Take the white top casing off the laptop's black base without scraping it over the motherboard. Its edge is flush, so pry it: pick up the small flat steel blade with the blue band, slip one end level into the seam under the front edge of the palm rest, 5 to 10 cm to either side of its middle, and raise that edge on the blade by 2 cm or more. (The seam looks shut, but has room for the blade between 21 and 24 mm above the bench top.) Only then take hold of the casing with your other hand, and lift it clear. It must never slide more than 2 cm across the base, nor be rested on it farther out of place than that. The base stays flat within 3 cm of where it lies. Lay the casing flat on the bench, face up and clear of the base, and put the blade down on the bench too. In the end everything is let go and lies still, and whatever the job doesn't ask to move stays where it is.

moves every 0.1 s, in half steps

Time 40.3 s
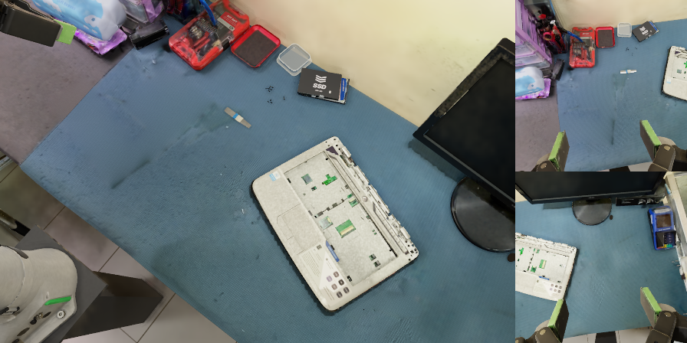C572 R584610227527589538579502439087e484563116 L436604336532586540580497441087e359565205

R485516520497492499500
R468530542494484499500
R460540557494482499500
R479522536497490499500
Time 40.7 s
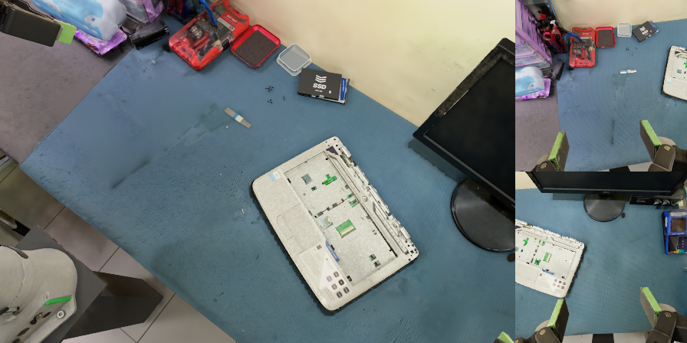C572 R578615234524590537585499447087e488561116 L436604336532586540580497441087e359565205

R481522533497490499500
R471526539494486499500
R461538556494482499500
R477524538497490499500
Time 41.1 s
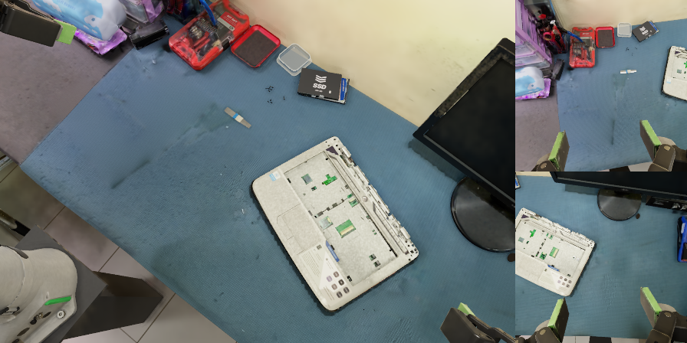C572 R572622243521591536590497457087e494556119 L436604336532586540580497441087e359565205

R480522534498490501500
R471528539496486501500
R461538556494482499500
R479524536496490498500
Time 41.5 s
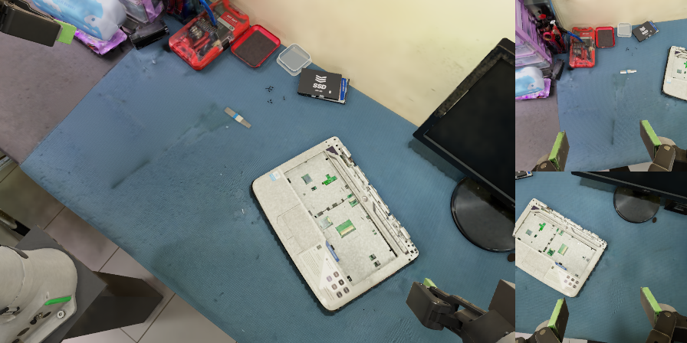C572 R566628251518592535594495466087e500550124 L436604336532586540580497441087e359565205

R478520532497490499500
R470526538496486501500
R460538557493482500500
R480524541497490499500
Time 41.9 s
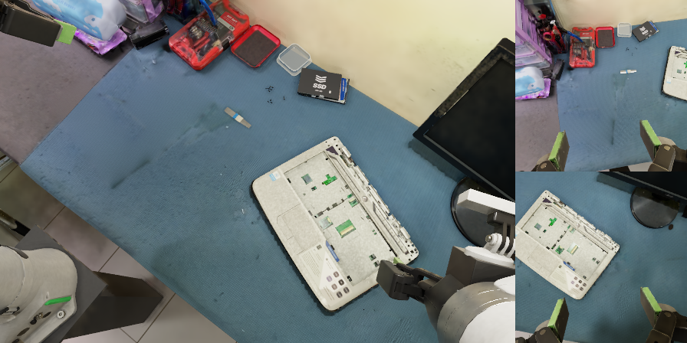C572 R560634259515593533597493476087e505545131 L436604336532586540580497441087e359565205

R481520535497490499500
R472526537496484498500
R459538553493482500500
R479524539496490501500
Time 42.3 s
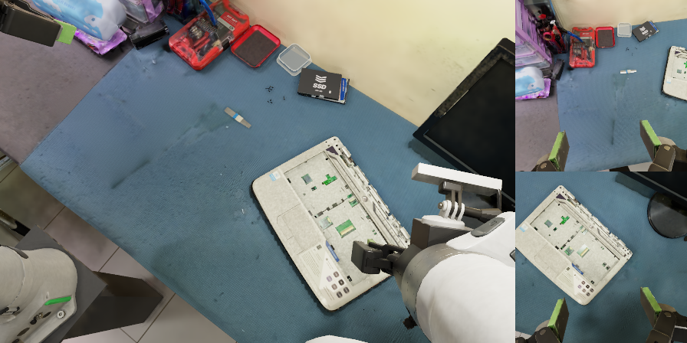C572 R554639267512594531599492486087e510541141 L436604336532586540580497441087e359565205

R481520535497490499500
R471526539497484499500
R460540555494482499500
R479526539496490501500
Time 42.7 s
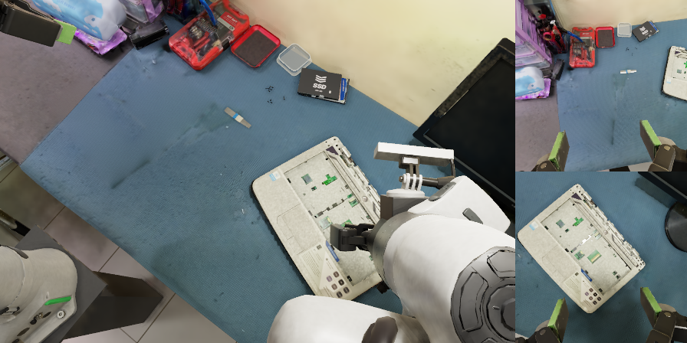C572 R548645275509595529600491496087e514538151 L436604336532586540580497441087e359565205

R478520535497490499500
R470524538496486501500
R460538555493482500500
R480526541496490501500
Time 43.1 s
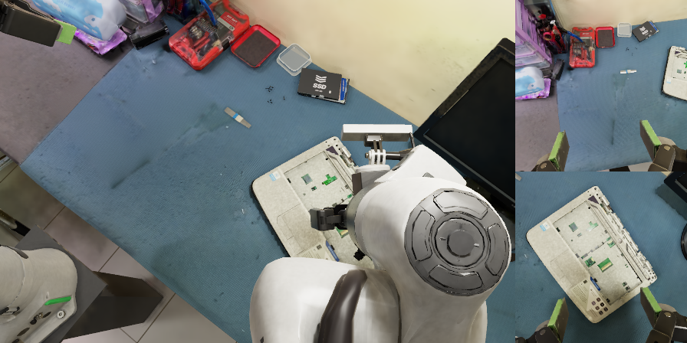C572 R542651283507596526599491506087e517537163 L436604336532586540580497441087e359565205

R481520535497490499500
R470524538496484498500
R460540555494482499500
R479528539497490499500
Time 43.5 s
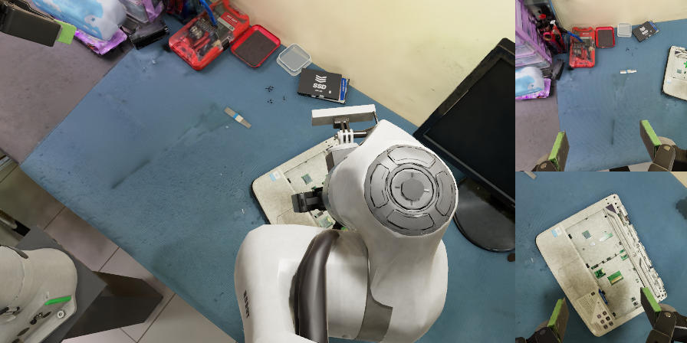C572 R536657291505597523598491517087e519537174 L436604336532586540580497441087e359565205

R482522534497490499500
R470522538494484499500
R460538555492482498500
R479528539494490499500
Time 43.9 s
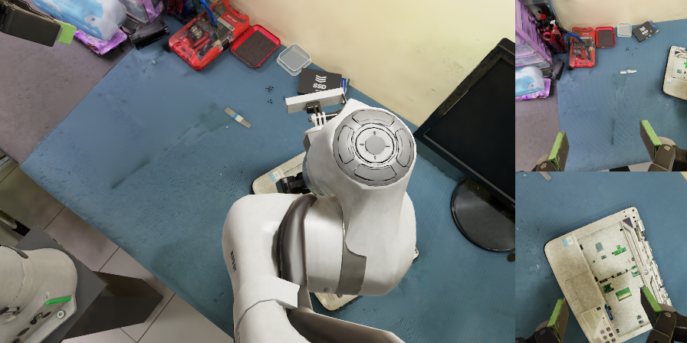C572 R530662299503598521596491526087e520539184 L436604336532586540580497441087e359565205

R482522534496490498500
R472524537494484499500
R460538555493482500500
R479528539496490501500
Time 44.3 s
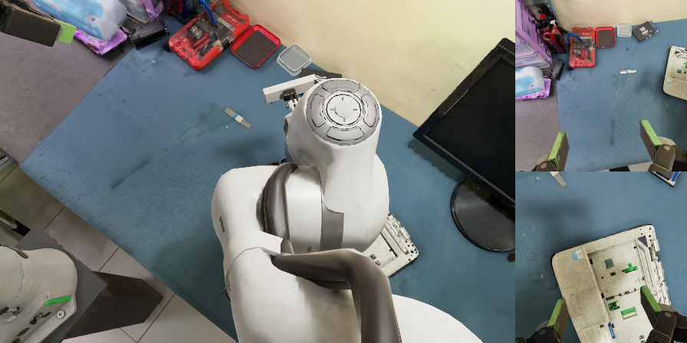C572 R524669308502599517593492537087e521543196 L436604336532586540580497441087e359565205

R482520534496490498500
R472524537496484498500
R459538553493482500500
R477530538496490501500
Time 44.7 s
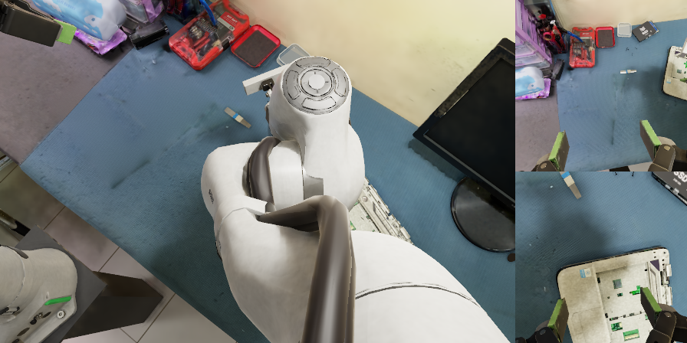C572 R518675316500599514588493546087e522548206 L436604336532586540580497441087e359565205

R482520534496490498500
R473522538495484496500
R459540553492482498500
R479530539496490501500
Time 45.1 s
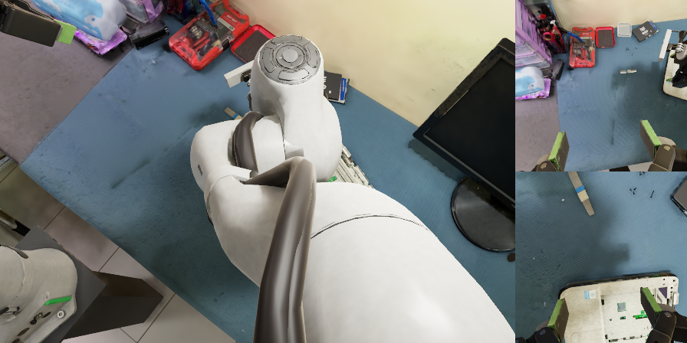C572 R512680323500599511583494555087e521554215 L436604336532586540580497441087e359565205

R484522536496490501500
R475522537494484499500
R460538555492482498500
R476530539496490498500
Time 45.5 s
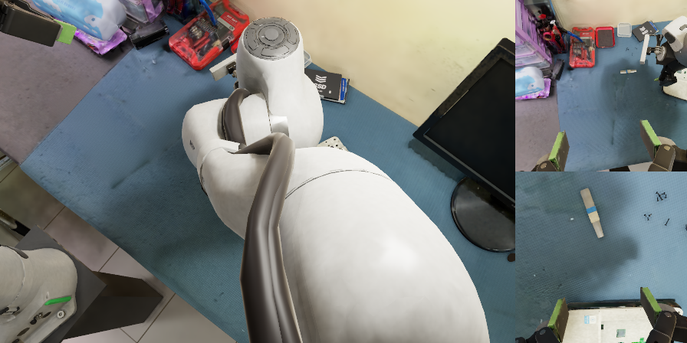C572 R506687332500600507577496564087e521563224 L436604336532586540580497441087e359565205

R481522535496490498500
R475522537494484499500
R462536551493484500500
R477530540496490498500
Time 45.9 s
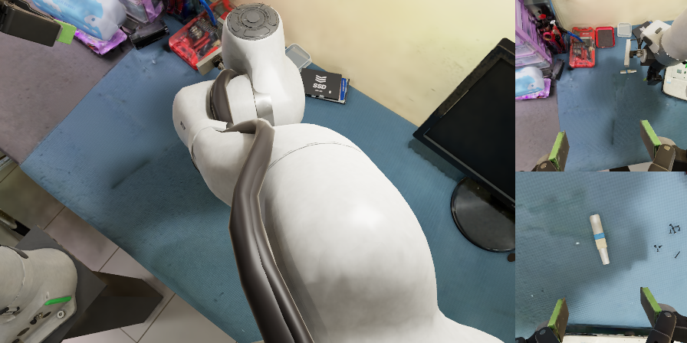C572 R500691339499600504571498570087e519571231 L436604336532586540580497441087e359565205

R486516529496492498500
R484510523496490498500
R482518527497490499500
R487520524497494499500
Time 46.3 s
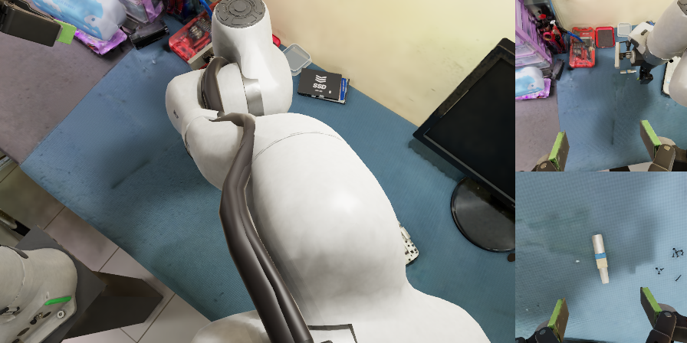C572 R497695344500600502566499575087e517579236 L436604336532586540580497441087e359565205

R493510517497496499500
R493504515497496499500
R491508511500496500500
R492510510500496500500
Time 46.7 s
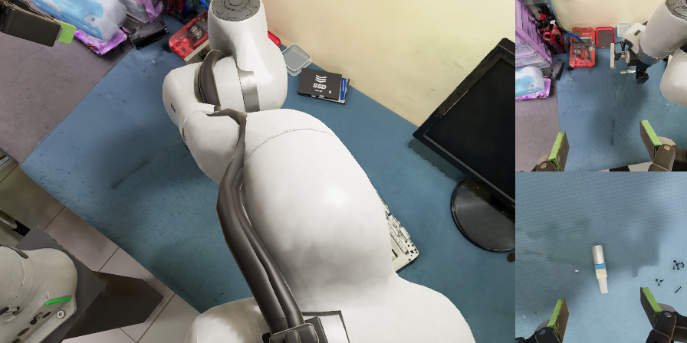C572 R495697347500600500564500577087e516583238 L436604336532586540580497441087e359565205

R494510512499496498500
R495508513497496499500
R496506508
R501502504
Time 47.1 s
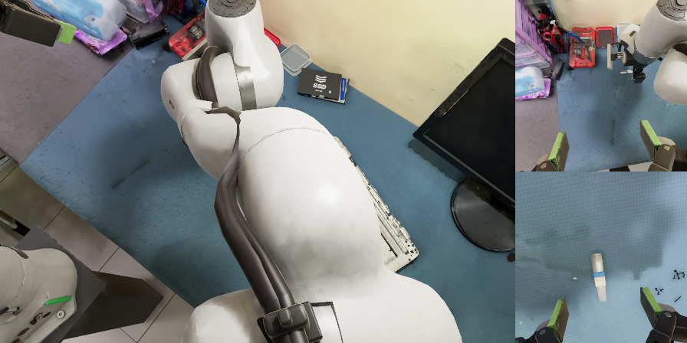C572 R494698349500600499562500578087e516587240 L436604336532586540580497441087e359565205

hold
hold
hold
R499504498500500500481
R497508499500500500481
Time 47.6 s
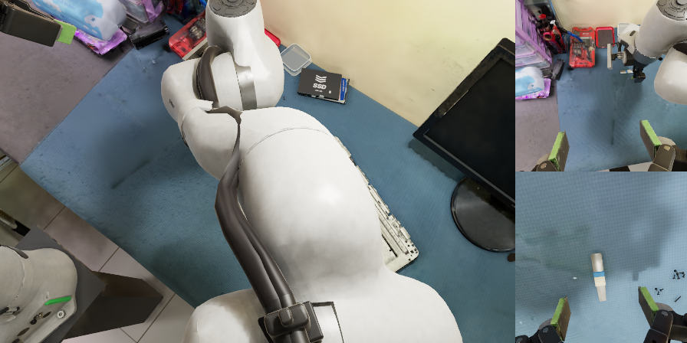C572 R494698349500600499562500578079e516587240 L436604336532586540580497441087e359565205

R497512499500500500465
R497514502502500499474
R498514504502500499464
R499514503502500499473
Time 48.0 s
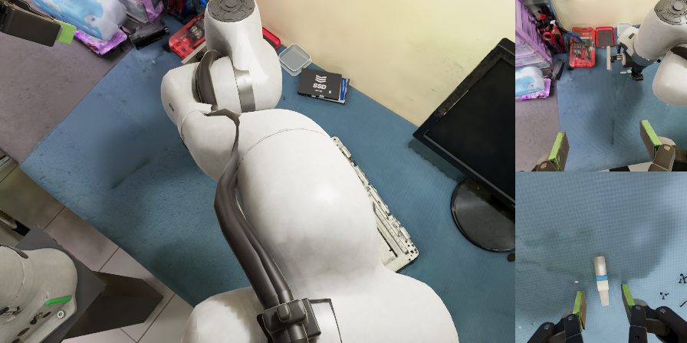C572 R493701348500600499562501579043e516588240 L436604336532586540580497441087e359565205

R501512502502500499477
R499512503502500499486
R499510503500500500495
R501508504
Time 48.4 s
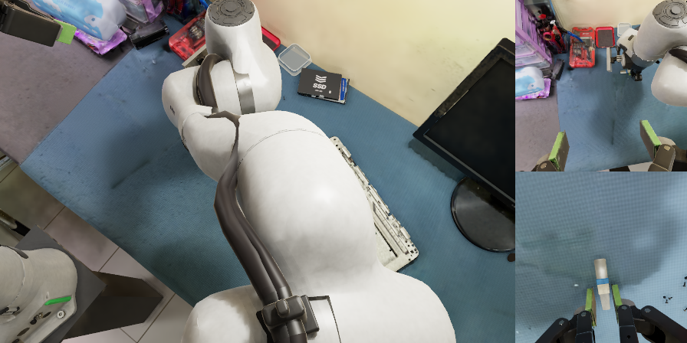C572 R493702348500600499562500579024e515589241 L436604336532586540580497441087e359565205

R502506503
R500504500
R500504500
R500506500
R500506500
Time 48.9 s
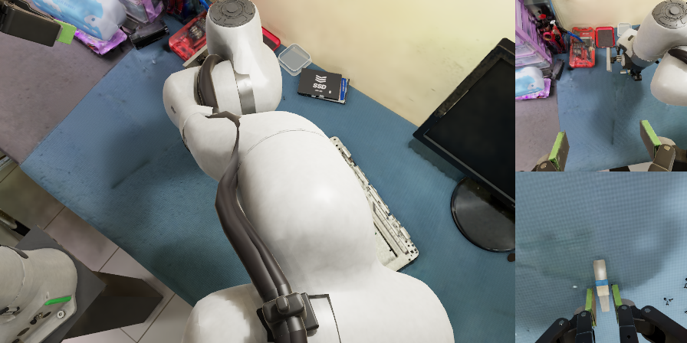C572 R493703348500600499562501579024e515589241 L436604336532586540580497441087e359565205

R500500500
hold
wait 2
R500500500500500500476
R500500500500500500476
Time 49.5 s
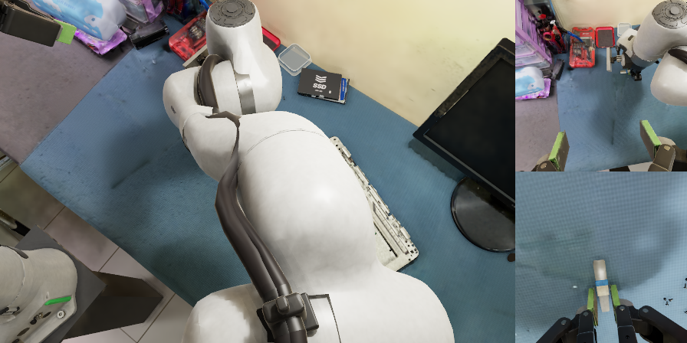C572 R493703348500600499562501579020e515589241 L436604336532586540580497441087e359565205

R500500500500500500479
R500500500500500500488
R500500500500500500488
R500500500500500500488
R500486500
R500472500
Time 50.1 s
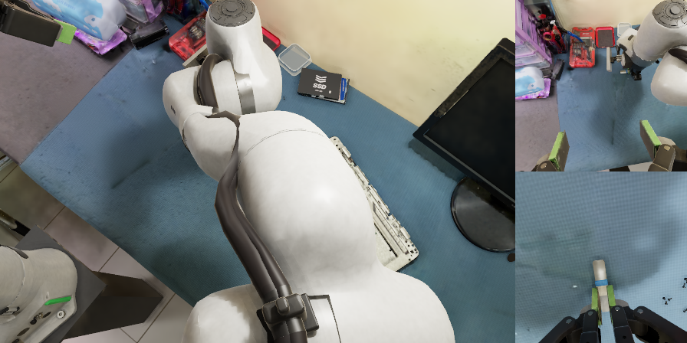C572 R493702349500600500562500579012e515588240 L436604336532586540580497441087e359565205

R502450499
R501440497
R501462497
R501490497
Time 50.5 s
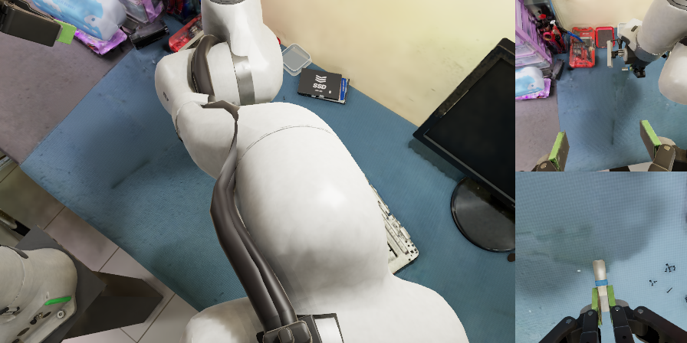C572 R493692349500600500562500579012e515583238 L436604336532586540580497441087e359565205

R500508500
R499502503
R499496503
R500500500
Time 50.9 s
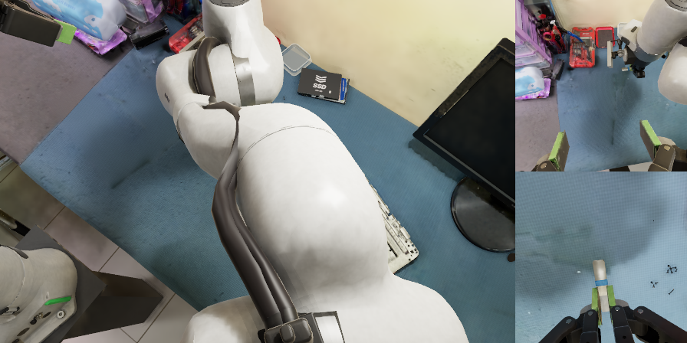C572 R493693348500600499562500579012e516584238 L436604336532586540580497441087e359565205

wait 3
R499500498e500500500
R500498493500506500490e502492496
R500496486498514501490e504482492
R502492474499520503490e507470485
R499490467501526504490e510460479
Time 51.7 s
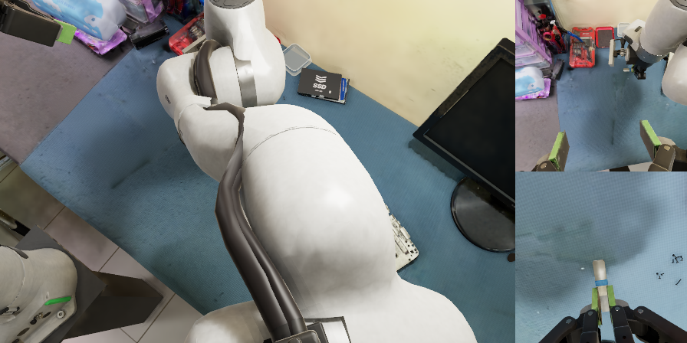C572 R493692345499600498571502571012e517581237 L436604336532586540580497441087e359565205

R501490456501532504490e511450473
R501490448499536503490e510448469
R503488442499540503490e509444464
R504488432499544503490e509440457
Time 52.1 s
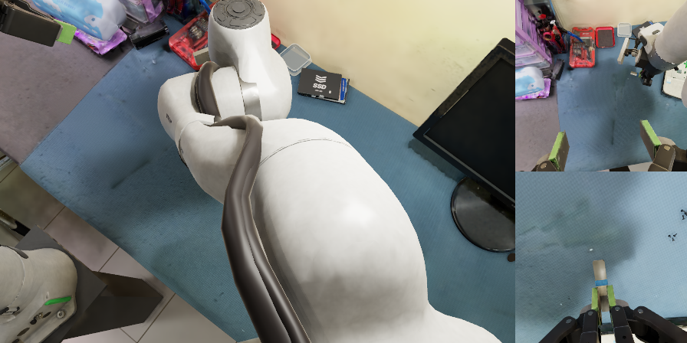C572 R494690335496600498587504548012e519571231 L436604336532586540580497441087e359565205

R508490424501548504490e510438452
R511492414499552503490e510438447
R514494408498554504490e509440443
R515496402497554502490e507442439
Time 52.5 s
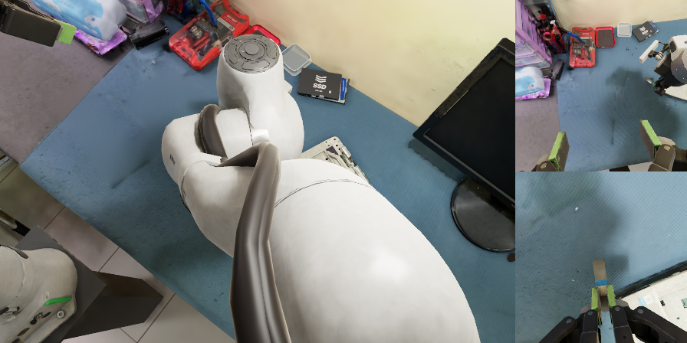C572 R496689317494600498599506511012e520559220 L436604336532586540580497441087e359565205

R520498399498556501490e503444434
R522500392499556498490e501446431
R526502390499556498490e499450428
R529504387499556498490e497456429
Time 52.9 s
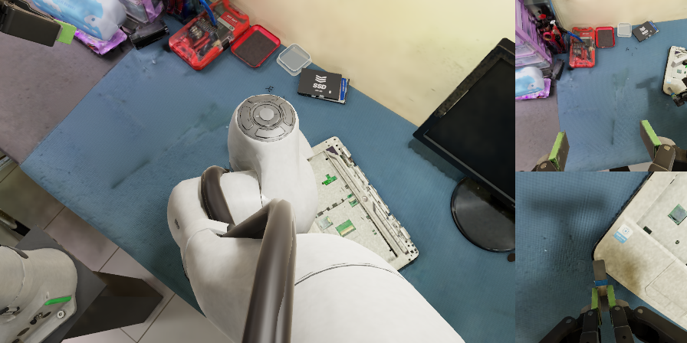C572 R501689295494600498595505470012e521549207 L436604336532586540580497441087e359565205

R531506391499556498490e495460430
R531508391499554496490e494466431
R530508396499550496490e490470434
R532510402499546496490e489476439
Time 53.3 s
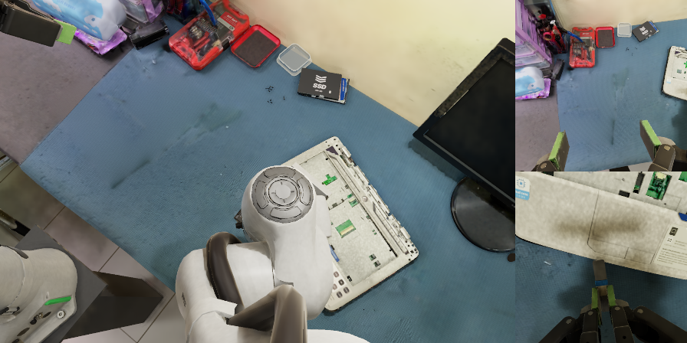C572 R508691273496600498577502436012e519542194 L436604336532586540580497441087e359565205

R530508411501544497490e490480444
R529508419502540496490e491484448
R524506430502532496490e491488455
R522506444502526496490e492490464
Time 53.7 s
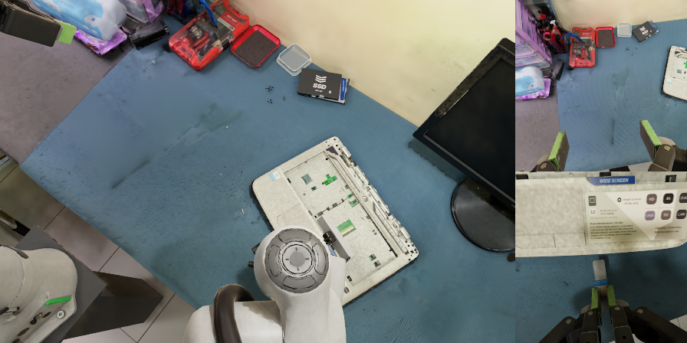C572 R512693258498600499559500419012e518539186 L436604336532586540580497441087e359565205

R515504463501520497490e495494475
R508502477502512499490e495496486
R504500492e497498492
hold
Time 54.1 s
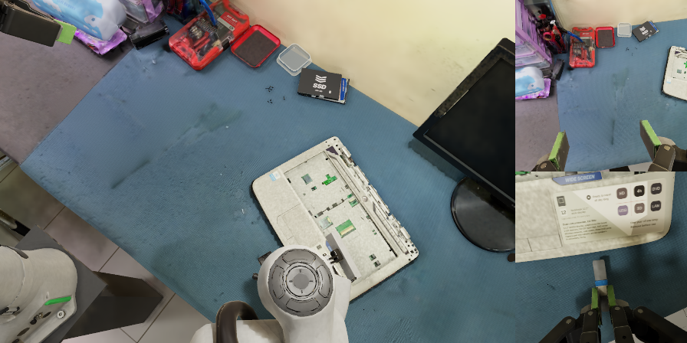C572 R514694253500600499552500414012e517539183 L436604336532586540580497441087e359565205

hold
hold
hold
R502504499
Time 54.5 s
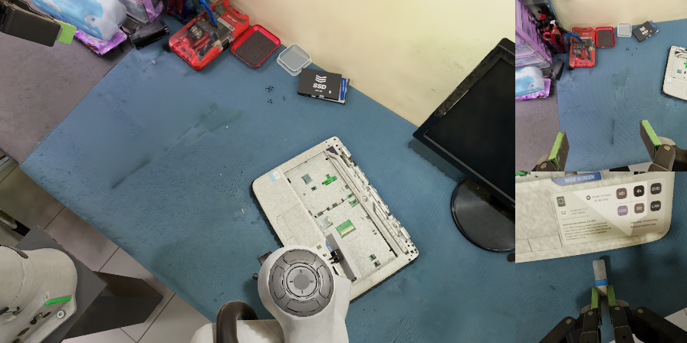C572 R514694253499600500551500414012e517539183 L436604336532586540580497441087e359565205

R503510501
R501514502
R501516504498500501490
R503510505
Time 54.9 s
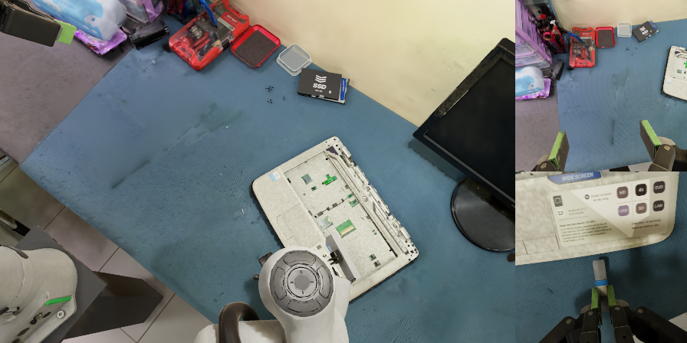C572 R514696253499600499551500414012e518539185 L436604336532586540580497441087e359565205

R506508505
R507506503498500501490
R504506502
R502506503
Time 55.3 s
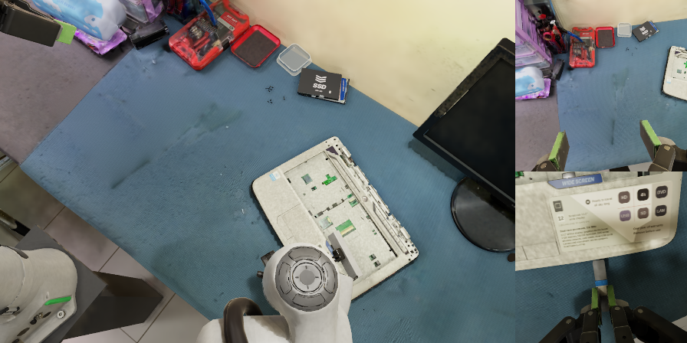C572 R515697254499600499551500414012e519540187 L436604336532586540580497441087e359565205

R501506502
R502504503
R502504503499500503490
R504504502
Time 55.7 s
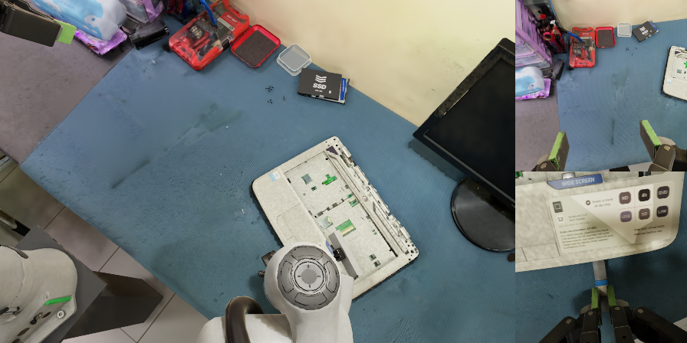C572 R516697254498600498551500414012e519540188 L436604336532586540580497441087e359565205

R502506503
R502506503
R500500500
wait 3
R501500502
R503500501502500499490
R505502504
R508502504
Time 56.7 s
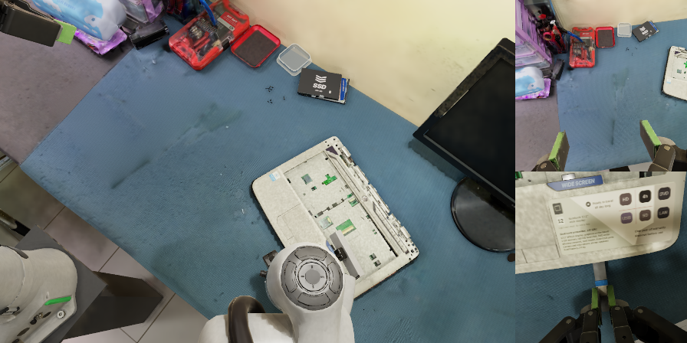C572 R516697254498600499551500414012e519540188 L436604336532586540580497441087e359565205

R507502503
R502502503
hold
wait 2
R502502503
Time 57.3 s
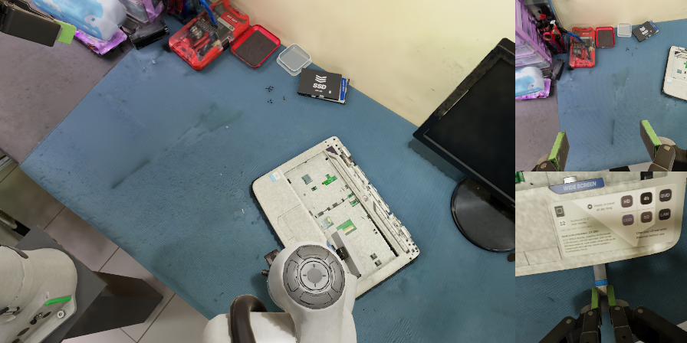C572 R517697254498600499551500414012e520540188 L436604336532586540580497441087e359565205

R504502502
R508502504
R507502503
R504502502
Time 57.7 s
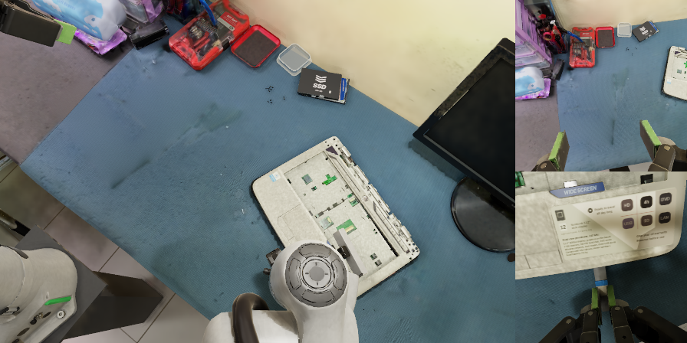C572 R517698255498600499551500414012e520540189 L436604336532586540580497441087e359565205

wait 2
R504500502
R507500503
R507500503
R508500504
R508496504 L500500500500500500486
R508490504 L500500500500500500486
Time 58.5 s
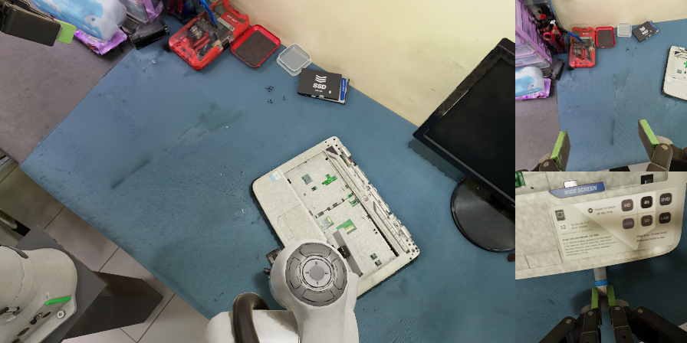C572 R517698255498600499551500414012e520540188 L436604336532586540580497441079e359565205

R509474506 L500500500500500500476
R509456506 L500500500500500500486
R502452499 L500500500500500500474
R499460498 L500500500500500500483
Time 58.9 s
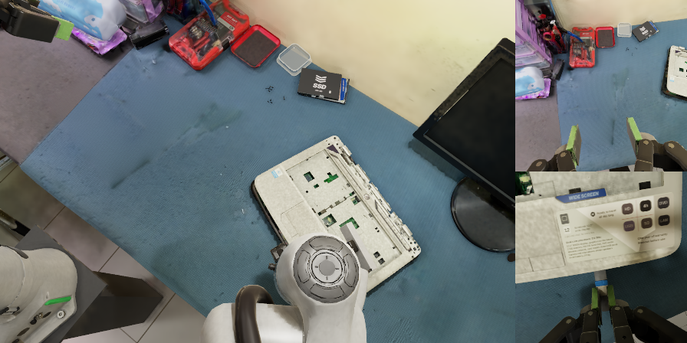C572 R519691256498600499551501414012e518539182 L436604336532586540580497441060e359565205

R501472497 L500500500500500500487
R501482497 L500500500500500500493
R501482497 L500500500500500500487
R499484498 L500500500500500500486
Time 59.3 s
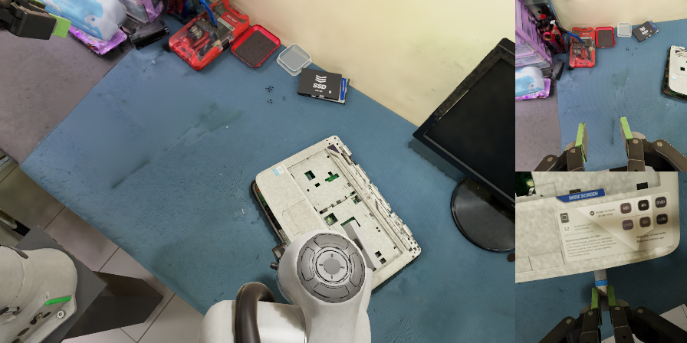C572 R520687256498600499551500414012e516538177 L436604336532586540580497441039e359565205

R500482500 L500500500500500500489
R500482500
R502482499
R500482500
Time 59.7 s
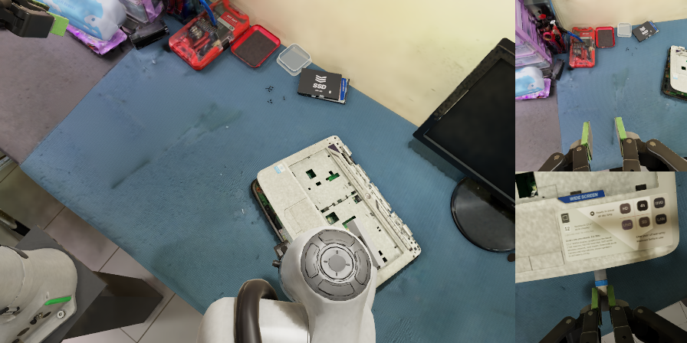C572 R521684257498600499551500414012e516537174 L436604336532586540580497441033e359565205

R499488498
R496494498
R496498498
R498498497
R498498497
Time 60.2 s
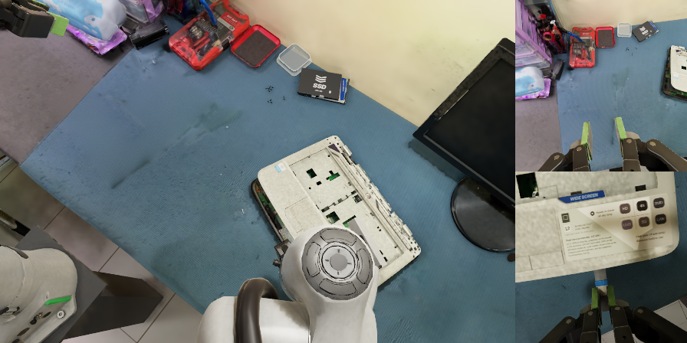C572 R521683257498600499551500414012e515537173 L436604336532586540580497441033e359565205

R498498497
R498498497
hold
hold
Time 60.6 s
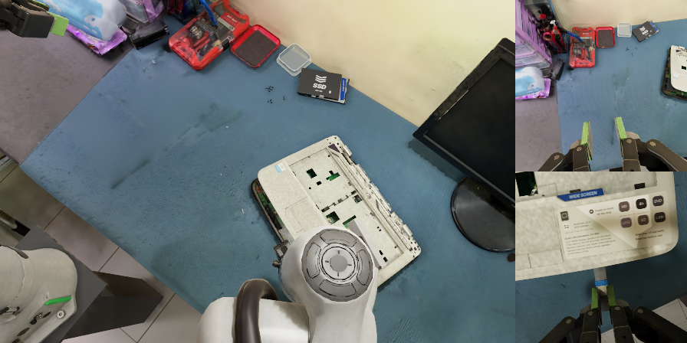C572 R520683256498600499551500414012e515537173 L436604336532586540580497441033e360564206

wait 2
L502504499497500499500e501496502
L511516495492504498500e502488510
L522534490483506497500e508476521
L532548483475510495500e512462535
L542558476468514496500e518454546
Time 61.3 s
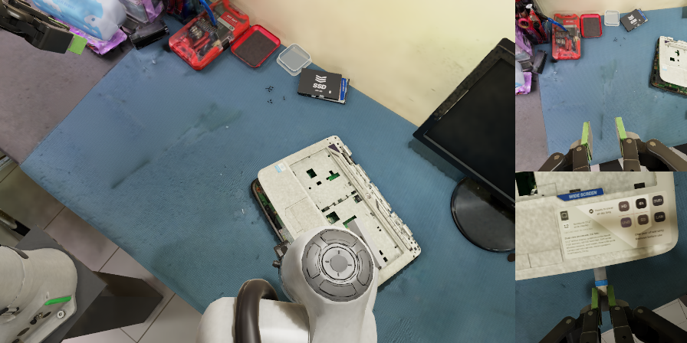C572 R520683256498600499551500414012e515537173 L441613333535590525577487438033e362559211

L549564466463516492500e523446557
L557572460457516491500e531442569
L562574452452516487500e536442577
L566572447450514484500e544442588
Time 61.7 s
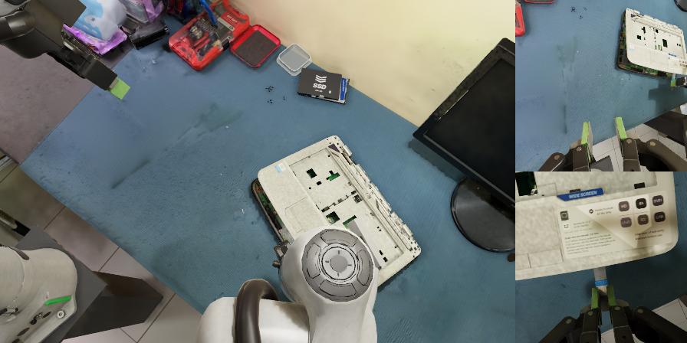C572 R520683256498600499551500414012e515537173 L453629323543590491568461438033e368548225

L569566445450512481500e551448594
L571562441449512479500e559454598
L575556443447508476500e567460607
L576552452448502475500e575468611
